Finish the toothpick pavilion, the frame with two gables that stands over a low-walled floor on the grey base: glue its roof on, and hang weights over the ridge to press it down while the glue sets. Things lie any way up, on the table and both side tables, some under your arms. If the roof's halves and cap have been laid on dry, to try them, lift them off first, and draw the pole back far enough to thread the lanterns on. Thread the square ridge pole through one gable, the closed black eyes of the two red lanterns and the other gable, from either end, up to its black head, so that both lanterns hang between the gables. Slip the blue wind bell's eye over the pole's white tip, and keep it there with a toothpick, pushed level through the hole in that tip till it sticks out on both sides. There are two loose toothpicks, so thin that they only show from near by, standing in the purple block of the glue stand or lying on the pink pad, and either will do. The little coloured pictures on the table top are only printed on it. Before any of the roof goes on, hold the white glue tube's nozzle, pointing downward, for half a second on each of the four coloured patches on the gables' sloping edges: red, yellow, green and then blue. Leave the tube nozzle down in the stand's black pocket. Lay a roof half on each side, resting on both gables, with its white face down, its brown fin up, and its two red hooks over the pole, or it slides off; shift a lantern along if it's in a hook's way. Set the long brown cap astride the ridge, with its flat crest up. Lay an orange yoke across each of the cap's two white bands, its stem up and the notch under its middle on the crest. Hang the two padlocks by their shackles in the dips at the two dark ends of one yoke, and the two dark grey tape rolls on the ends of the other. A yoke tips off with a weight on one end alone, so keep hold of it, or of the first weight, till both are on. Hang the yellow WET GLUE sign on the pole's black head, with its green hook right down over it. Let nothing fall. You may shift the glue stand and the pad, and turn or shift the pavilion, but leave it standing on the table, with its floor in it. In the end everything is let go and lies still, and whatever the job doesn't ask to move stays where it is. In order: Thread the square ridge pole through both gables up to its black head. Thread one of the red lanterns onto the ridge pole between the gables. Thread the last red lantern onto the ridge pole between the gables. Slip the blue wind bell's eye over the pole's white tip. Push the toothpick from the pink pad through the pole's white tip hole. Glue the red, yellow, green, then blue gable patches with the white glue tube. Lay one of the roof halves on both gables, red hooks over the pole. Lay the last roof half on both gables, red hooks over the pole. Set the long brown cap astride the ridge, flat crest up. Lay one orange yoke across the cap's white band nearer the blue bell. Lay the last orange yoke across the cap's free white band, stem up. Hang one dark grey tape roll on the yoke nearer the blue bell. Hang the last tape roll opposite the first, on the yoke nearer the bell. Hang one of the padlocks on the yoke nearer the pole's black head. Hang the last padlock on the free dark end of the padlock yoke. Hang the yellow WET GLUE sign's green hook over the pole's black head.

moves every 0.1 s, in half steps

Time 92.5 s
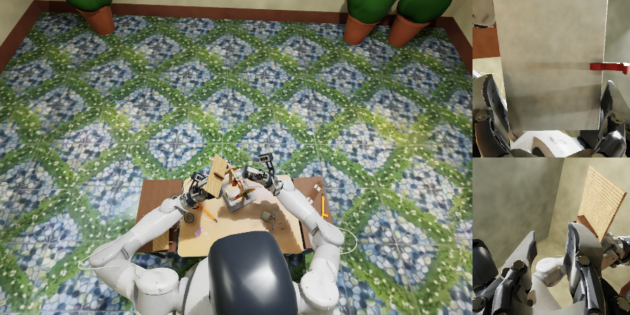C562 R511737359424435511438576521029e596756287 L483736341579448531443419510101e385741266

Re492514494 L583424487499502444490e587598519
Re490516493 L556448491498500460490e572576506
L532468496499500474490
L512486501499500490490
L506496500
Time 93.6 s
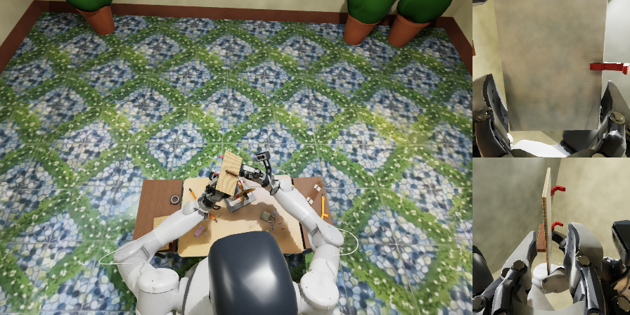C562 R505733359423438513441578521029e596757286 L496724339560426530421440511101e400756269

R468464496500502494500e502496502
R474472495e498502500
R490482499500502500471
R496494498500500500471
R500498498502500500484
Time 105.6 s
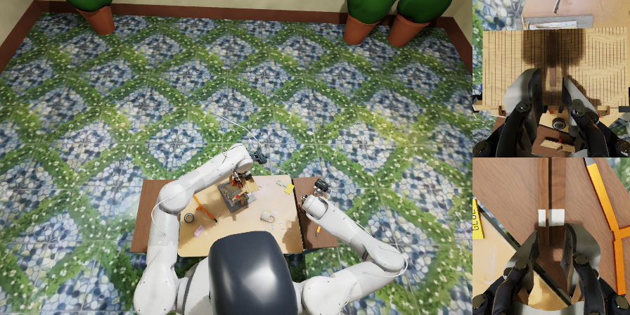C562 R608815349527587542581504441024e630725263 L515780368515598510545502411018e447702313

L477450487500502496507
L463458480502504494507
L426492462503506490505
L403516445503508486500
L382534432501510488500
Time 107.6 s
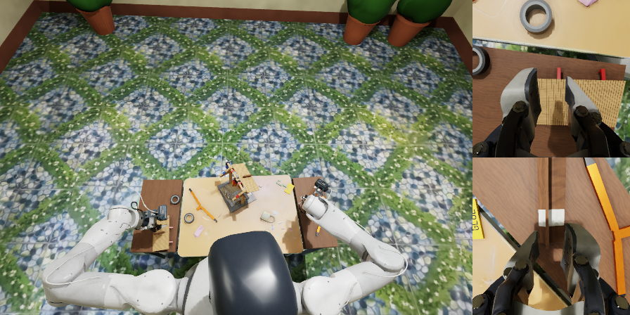C562 R608815349527587542581504441024e630725263 L417807316562578510515501401025e372705250

L393558444499504488500
L401556449500504492500
L430540462500504496500
L453528475498502498500
L481512489
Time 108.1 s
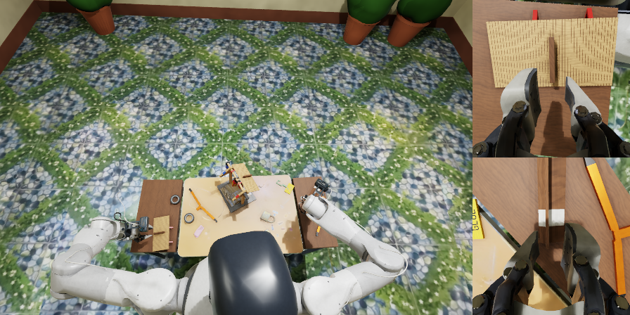C562 R608815349527587542581504441024e630725263 L397818305568572508511500401025e373710255

L492506494e500508496
hold
hold
hold
hold
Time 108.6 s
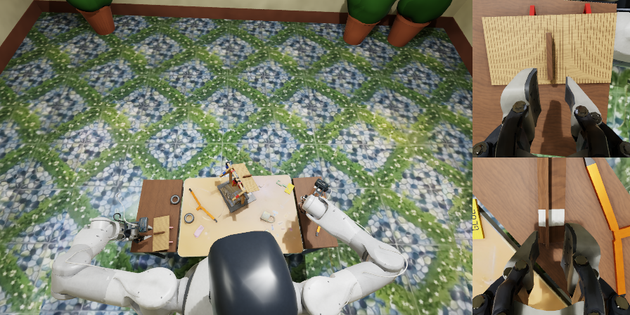C562 R608815349527587542581504441024e630725263 L396818305568572507511500401025e373711255

R502510506 L512508505
R505522514 L525518509
R505536516500502502500 L537526510
R507542516 L538530508
R507536512 L532528504
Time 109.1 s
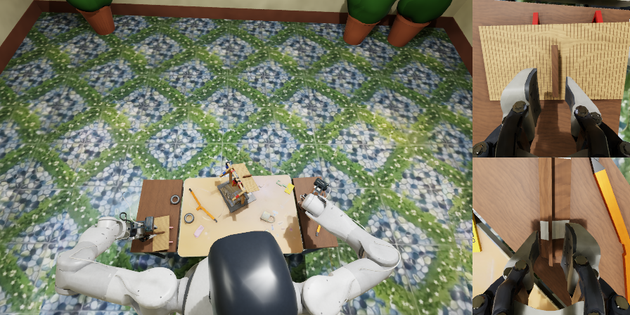C562 R609821353526587543580505440024e628727267 L402824307568573508511500401025e373713258

R505528510 L526522501
R502516504500500500477 L514512499500500500474
R500506500500500500477e498492508 L506504498500500500474
R500502500500500502488e498490506 L504502498500500500485
L502502498500500500494
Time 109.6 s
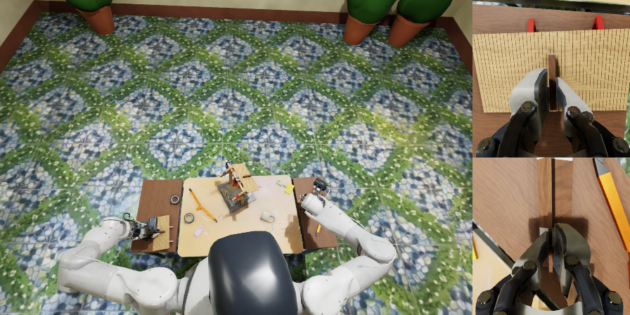C562 R609824354526586543580506440004e627727269 L404826307568573508511500401007e374714259

L502500498500500500494
L502500498498500500494
hold
hold
hold
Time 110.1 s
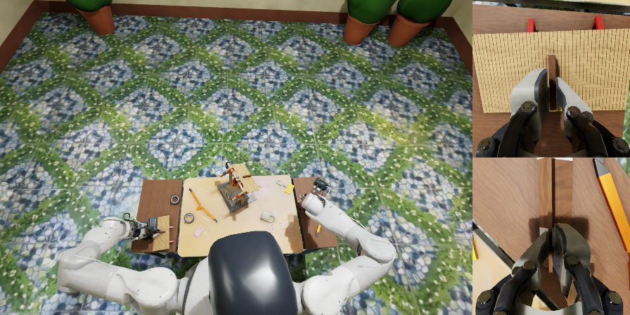C562 R609824354526587543580506440004e627726268 L404826307568573507511500401006e374714258

hold
R498478498 L502478500
R498454496 L502456502
R485426481506480506498 L527440519504498496494
R472412463511462513498 L554438537506494492494
R465410438511450519498 L589436553505492488494
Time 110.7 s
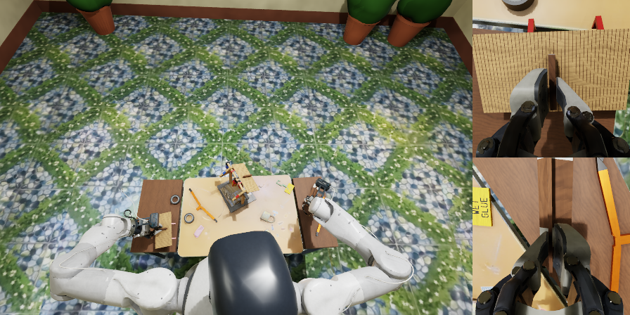C562 R606810347511587549589512457004e632722254 L411815310569571510515499401006e372709254

R458408430515442521498 L603436561507490488494
R458408426515442523498 L614434564507490486494
R458406428515444523498 L612436562505490486494
R456406434517442521498 L612436562507492486494
R455410436517442519498 L614436562507492486494
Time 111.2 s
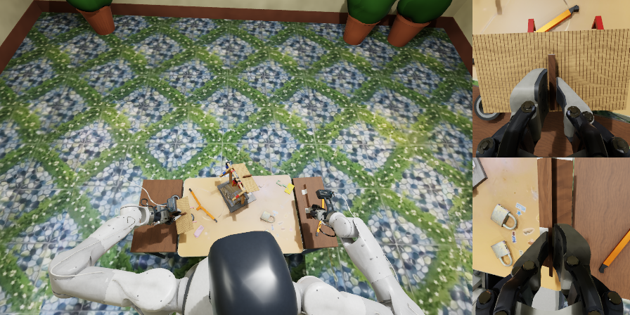C562 R593789328465578551593534512004e633725221 L438800326575563520526501403006e373709257

R445420441517442517498 L614436562505490486494
R435428445519442515498 L613436560507492486494
R417444448519440513498e500488492 L613436560507492488494
R405454453519440511498e507482512 L613436560505490488494
R386474458518440507498 L613434560505492486494e521528547
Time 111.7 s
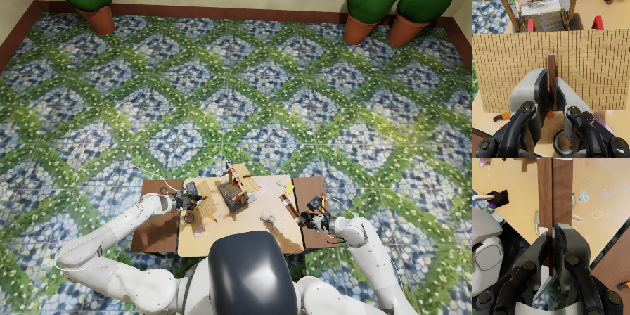C562 R575775315434566536571539559004e631725215 L462787340578554530535501406006e376711266

R372486467520440505498 L613436560507492486494e525532551
R360502473520444501498 L609438560507490486494
R359514480520448499498 L609440554505490488494
R357518482518450499498 L589456545503492490494
R357522482518452499498 L570472534503496490494
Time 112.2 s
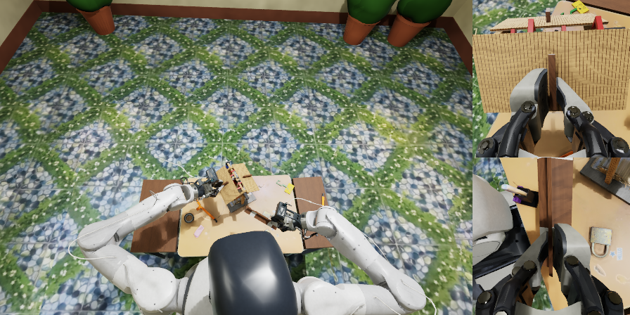C562 R538776310422561510530523593004e635721241 L490774355581544539543500410006e384717280

R369522483518456497498 L533504522504496496494
R381520482514460497498 L511522511
R417514490510472499498e471516590 L500520502
R448508497506482500498e477522553 L498510500
R476502501502494502498 L500500502
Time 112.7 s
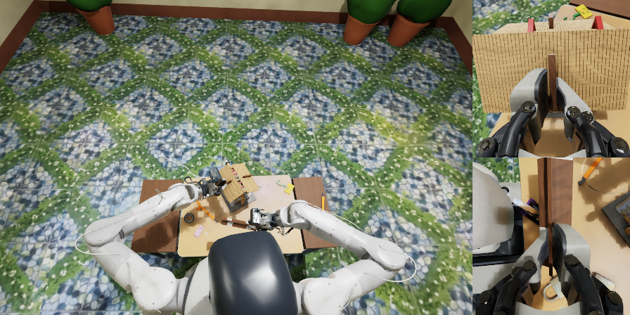C562 R517780307422563496505513599004e629721266 L493776357581543541544501410006e386719283

R490498501
hold
R498496502
R498496502
R498496502
R496496502
R496496502
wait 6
L500506500
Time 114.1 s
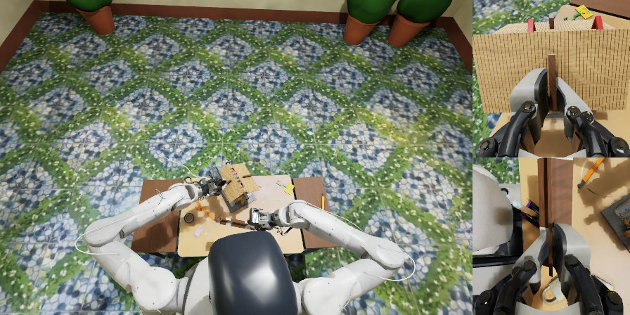C562 R516780307422562496505513599004e629722267 L493776357581542541545501410006e386720283

L500512500498500498494
L500512500
L500514500
L500516498
L500516498
